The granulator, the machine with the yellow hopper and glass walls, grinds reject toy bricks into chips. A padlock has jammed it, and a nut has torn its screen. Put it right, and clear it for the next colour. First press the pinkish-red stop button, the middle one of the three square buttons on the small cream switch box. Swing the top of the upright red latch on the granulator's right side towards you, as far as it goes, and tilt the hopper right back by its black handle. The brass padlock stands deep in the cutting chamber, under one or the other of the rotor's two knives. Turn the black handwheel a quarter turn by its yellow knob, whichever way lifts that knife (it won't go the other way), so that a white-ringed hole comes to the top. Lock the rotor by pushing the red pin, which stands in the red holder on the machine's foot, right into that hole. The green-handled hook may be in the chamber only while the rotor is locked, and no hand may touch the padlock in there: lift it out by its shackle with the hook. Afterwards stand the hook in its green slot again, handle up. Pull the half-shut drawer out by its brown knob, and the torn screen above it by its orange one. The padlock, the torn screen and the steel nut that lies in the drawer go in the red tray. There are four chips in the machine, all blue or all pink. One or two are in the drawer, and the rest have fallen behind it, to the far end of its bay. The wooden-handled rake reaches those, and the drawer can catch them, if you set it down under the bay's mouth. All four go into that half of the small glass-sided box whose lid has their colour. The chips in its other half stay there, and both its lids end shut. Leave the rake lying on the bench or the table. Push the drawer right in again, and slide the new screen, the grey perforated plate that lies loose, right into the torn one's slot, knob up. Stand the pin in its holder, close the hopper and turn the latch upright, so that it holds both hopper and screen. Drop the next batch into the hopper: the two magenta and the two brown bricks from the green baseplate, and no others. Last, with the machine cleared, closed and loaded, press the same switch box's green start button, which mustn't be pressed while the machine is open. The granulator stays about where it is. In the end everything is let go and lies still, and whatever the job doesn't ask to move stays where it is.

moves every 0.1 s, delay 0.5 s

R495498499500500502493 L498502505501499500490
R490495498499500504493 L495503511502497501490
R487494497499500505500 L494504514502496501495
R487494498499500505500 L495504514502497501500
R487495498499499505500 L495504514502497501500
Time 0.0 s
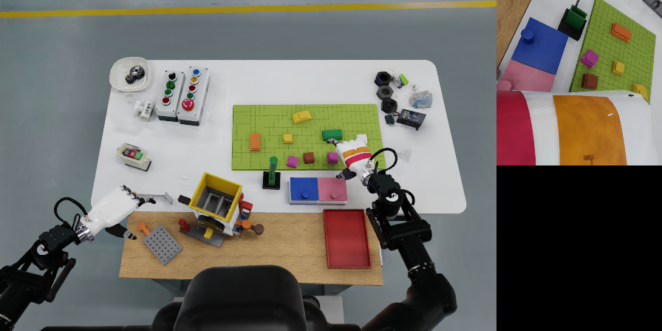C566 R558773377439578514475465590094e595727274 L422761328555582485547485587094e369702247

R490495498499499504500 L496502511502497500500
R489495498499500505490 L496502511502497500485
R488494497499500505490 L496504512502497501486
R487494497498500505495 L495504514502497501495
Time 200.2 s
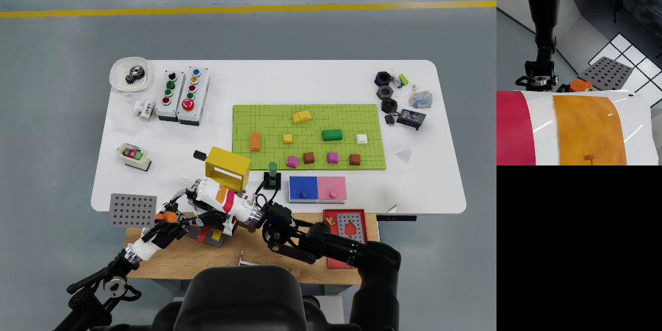C566 R453724320416492447467429563050e569730293 L449725318528404502560519578023e382737240

R493499494
R493499494e495506497
R496500496499500500463e497506497
R499500498499500500463
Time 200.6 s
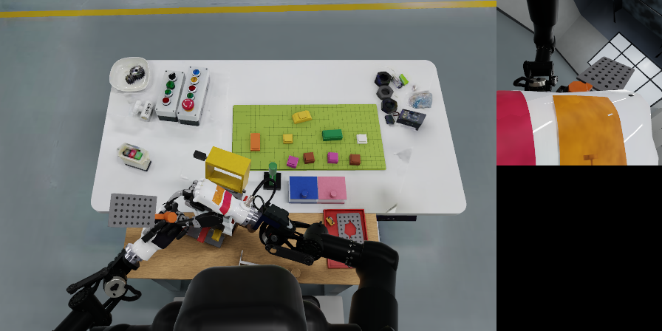C566 R452723319416492447467429563050e568730294 L449725318528404502560519578023e382737240

R500500499499500500485
R500499499500500500492
R500499499500500500492
R500499499500500501492
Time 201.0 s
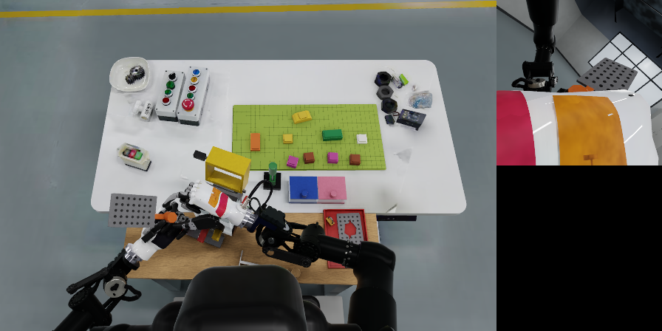C566 R450723318416493447467429562039e567731294 L449725318528404502560519578023e382737240

hold
hold
hold
hold
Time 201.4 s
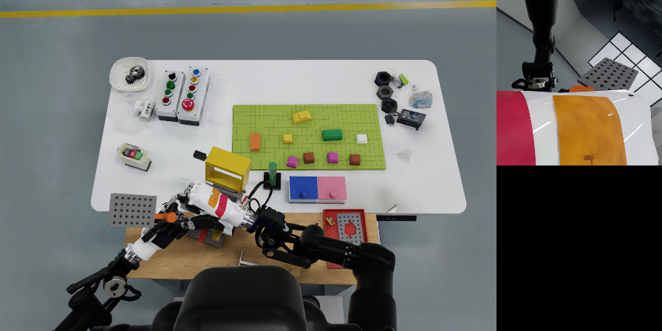C566 R449723317416492447467430563023e567732293 L448724318528404502560519578023e382737240

L500500500499500500525
L500500500499500500525
L500500500500500500516
L500500499500500500505
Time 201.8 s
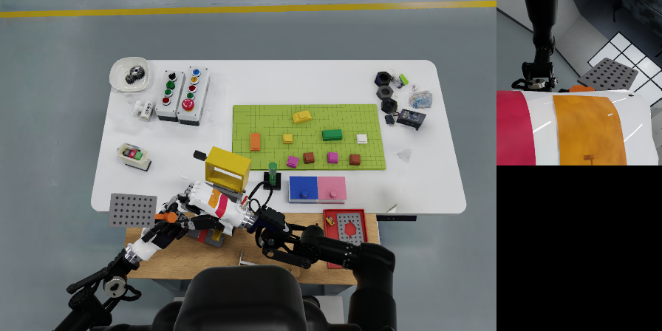C566 R449723317416492447467430563023e567732293 L449724318528404502560519578023e382737240

hold
hold
hold
L498505500
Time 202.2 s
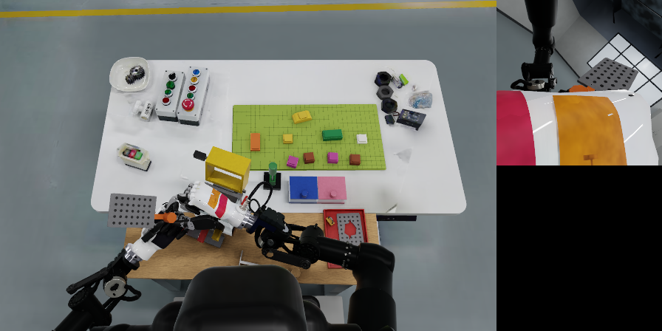C566 R449723317416492447467429563023e566732293 L449725319528404502560520578037e382736240

L496511500
L495515500500499501500
L495515500
L496514500
R506502500501501500490 L497511500501498502500
R512504500502502500490 L498507500502497505500
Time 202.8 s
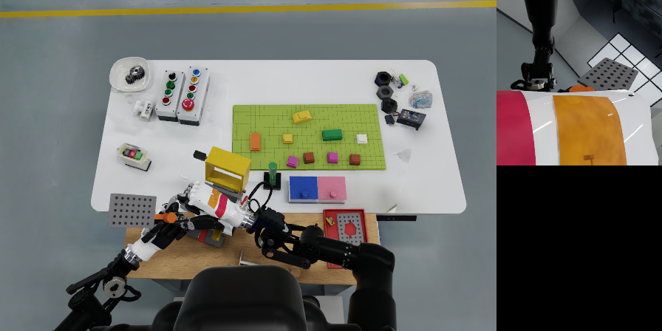C566 R449723317416492447467430563023e566732293 L448726318529404502560520577038e383737240

R514505499 L497506500502496506500
R514505498502502500490 L497506500502497506500
R515504498503502500490e512507488 L497506499502497506500
R510503499e508508489 L497504500501498505500
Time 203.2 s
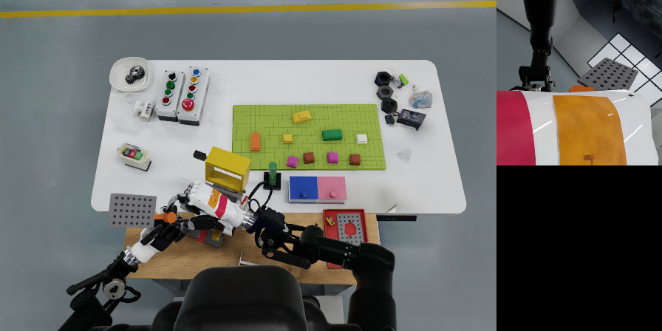C566 R450723317416492447467429563023e567732293 L447731318530405502559520578038e384738239

R510503500501502500490 L498503500501498504500
R512503498 L499502500502498504500
R514504499501502500490 L499502499502498504500
R514504499502503500490 L499501499502498505500
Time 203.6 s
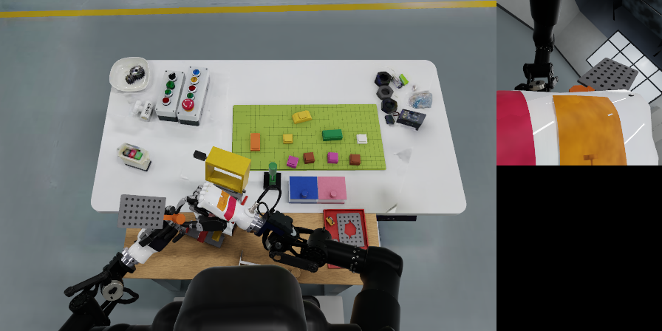C566 R455725317414494449469428561023e571732290 L446733318537407500554522581038e384738238

R515504498502503500490e510508484 L499501499502498505500
R515505498502502500490e510510482 L499501499501499505500e502501494
R515505499501502501490 L500502500501499504500e503502494
R511504499501502500490 L501503499501499503500
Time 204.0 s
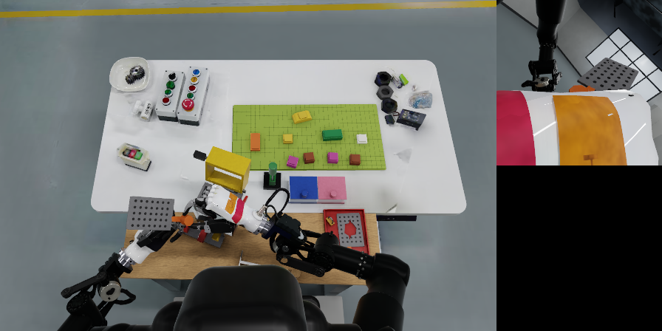C566 R459726316413495451470427561023e575734286 L445735318543410499550523583039e384737237

R511503499501502500490 L500502499502498503500
R513503498502502500490 L499501499502498504500
R515504498502503500490e509506483 L500501499501499504500
R514504498e508507481 L500501500502499505500
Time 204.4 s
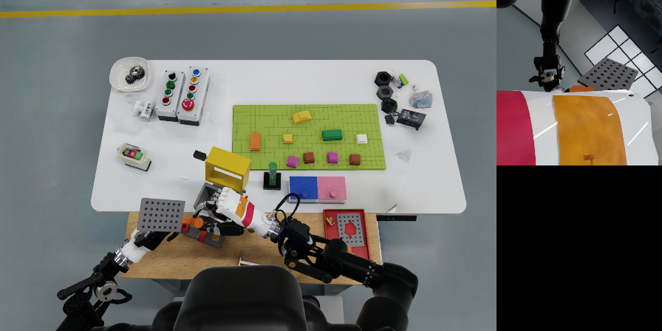C566 R465728316411496454472425560023e579736281 L445735318550413498547524585039e383737236

R514505498500502500490 L500501500502499505500
R514505498501503500490 L499501499502499505500e502501495
R515504498501503500490 L499501499502499505500e503502494
R511503499 L500502499501499503500
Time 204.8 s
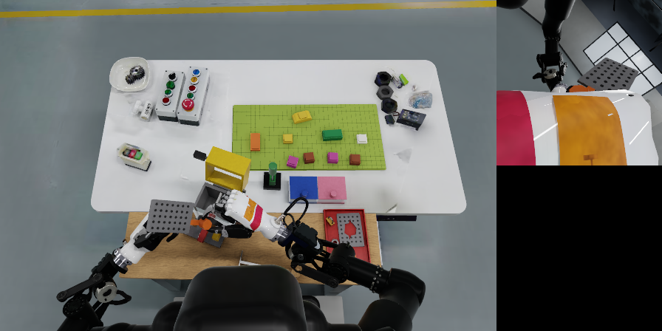C566 R470729315410498456473424559023e583737278 L445736317554416497544524587039e384737234

R511504499501502499490e505504485 L501502499501499503500
R513504498e505505482 L501501499502499504500
R515505498499502500490 L500500499502499504500
R514505498499502500490 L499501500502499505500
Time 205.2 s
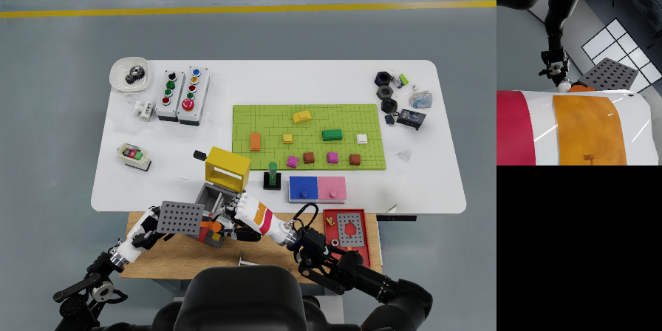C566 R476731314409498459476423559023e586738272 L444736317560420495540525588039e383736234

R514505498500502499490 L500501499502499505500
R514505498500502499490 L500501499502499505500
R514504498500502500490e507500484 L500501499502499505500
R511503498500502500490e504502485 L499501500502499504500e502502497
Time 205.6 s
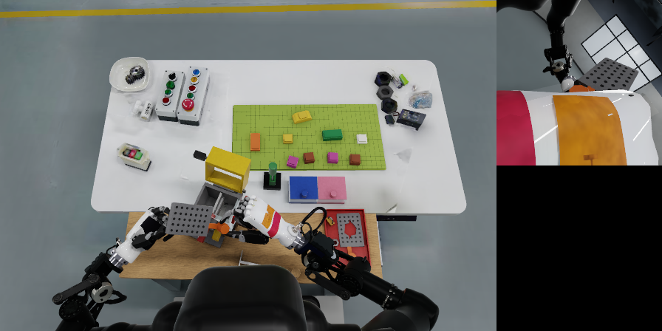C566 R480733313408499462476423559023e589739266 L445737317564423494538525589039e384736232

R511504498499502499490 L500501500502500503500e503503497
R513505497498502499490 L501502499502500503500
R514505497498502498490 L500502500502499505500
R514505498 L499501500502499505500
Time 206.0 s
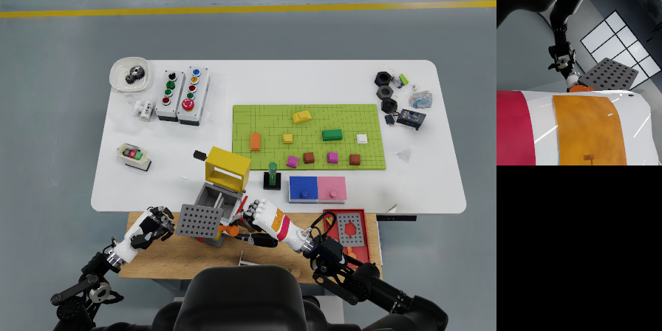C566 R486735313407500464477423560023e592737262 L445737317569428493535525590039e383735232

R514504498498501499490 L500501499502500505500
R514506498498502498490e506496486 L500501499502499505500
R514505497498502498490e506497485 L500501499503499504500
R511504498 L500501499502500503500
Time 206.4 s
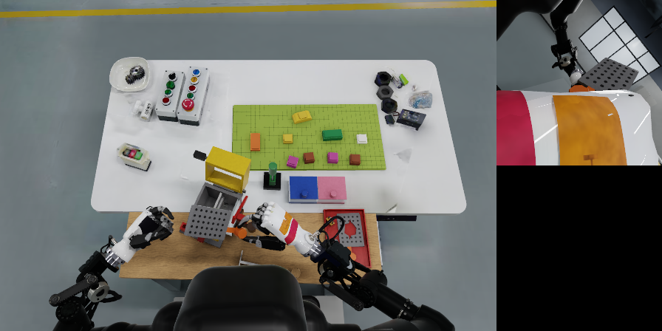C566 R491737311406501467477425562023e595736257 L445738317573432491533523591039e383735231

R511504498498501499490 L500501500502500504500
R512505498497501498490 L500501500502500505500
R514506497497501497490 L500500500502500505500e502501497
R514505496497501497490 L500501500502500505500e503502497
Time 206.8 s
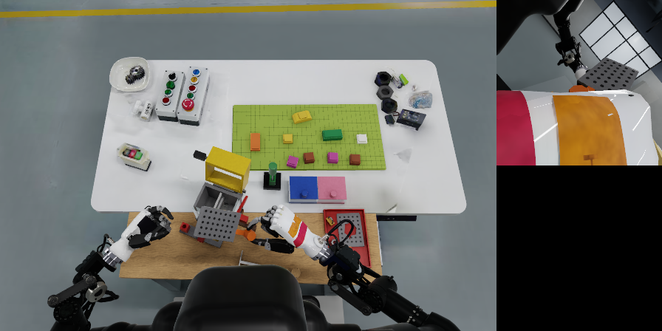C566 R496739311405502469477427564023e598734253 L445738316578438489531523592039e383734231

R514505497497501497490 L502502499502500504500
R513505497497501497490 L501501499503500504500
R513506497497501497490 L500500499503499504500
R510504497497501498490 L500500500502499503500
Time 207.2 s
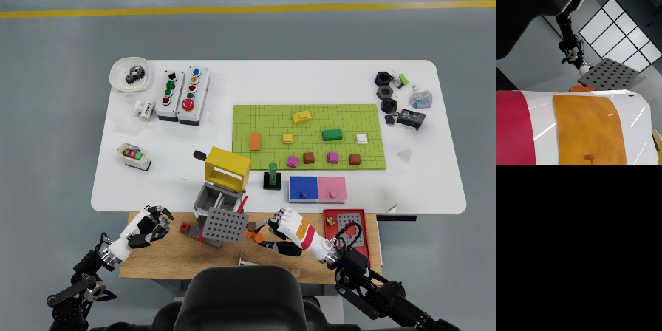C566 R501741310405503470477430567023e600731250 L445738316581443488529521593039e382733231

R511504497497501498490 L501501499502500504500
R512505497496501497490 L501501499503500505500
R513506497495501496490 L500501500503500506500
R513505497495501496490 L500501500503501506500
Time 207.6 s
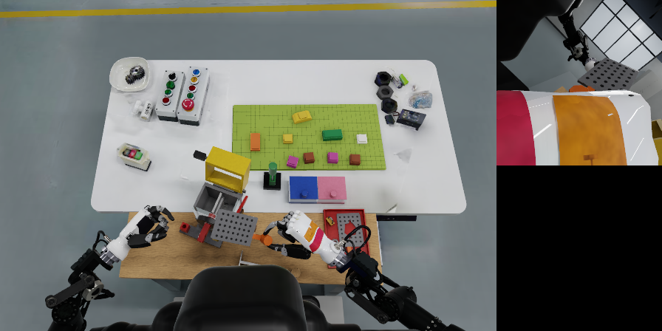C566 R507743309404506471475434570023e604727247 L445739316585449486528520594039e383734230

R514505497495501496490 L501501499503501506500
R514506497495501496490 L501500500504500505500
R508504498497501498490e502494494 L501499500503500503500
R508504498497501498490e502494494 L500500500503500504500
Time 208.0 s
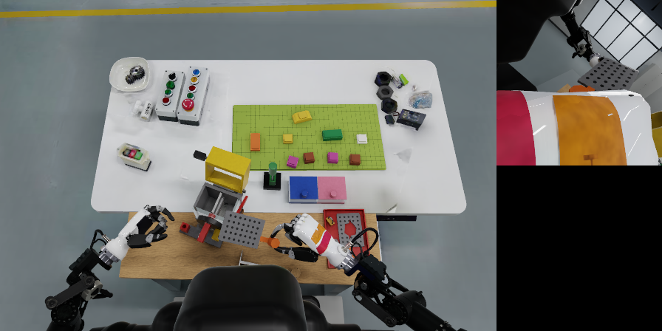C566 R511745307404508472474438574023e606722245 L445739316588454484526518595039e382733230

R511505497495501497490 L501501499504501506500
R513506497494501495490 L501501499504501507500
R513506497494501495490 L501500500504501507500e501501499
R513505497495501495490 L501500499504501506500e502502499
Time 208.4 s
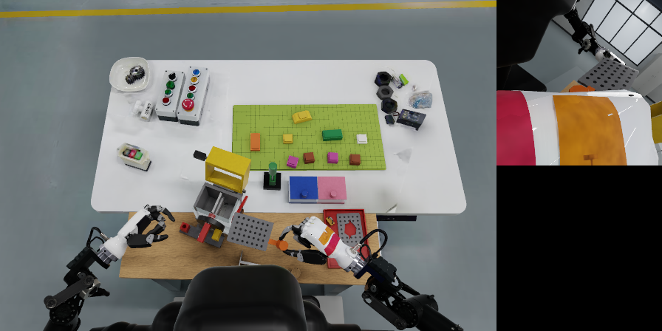C566 R516747306404511473472445579023e609716243 L446740316591462482526516595039e381732230

R513507498494502495490 L502501499504501506500
R512507498493502495490 L502501499505501507500
R512507498493502495490 L502501499506502507500
R513507498494502495490 L502500500506502507500
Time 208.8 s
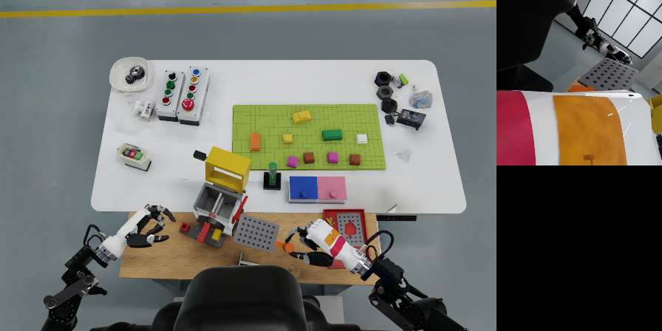C566 R521749305404514474471452583023e610712241 L446740315593470479525513596039e381731230

R509505499496502496490 L500499501504501505500
R508506500495502496490 L501499500504501505500
R509508500494502495490 L502501500506502507500
R510510501493502494490 L502500500507503508500
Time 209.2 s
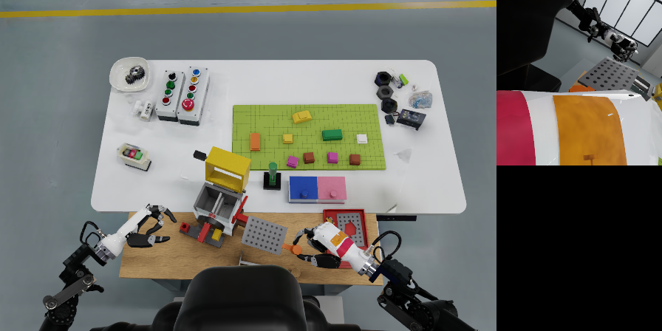C566 R526752304405518475470462587023e612705240 L447741315595481476526509596039e381731230

R510509501493503495490 L502499500506502507500
R505510504495503496490 L502499500505502506500
R501512505496502496490 L502500500505502506500
R498512506496502497490 L501499500505502506500e501503502
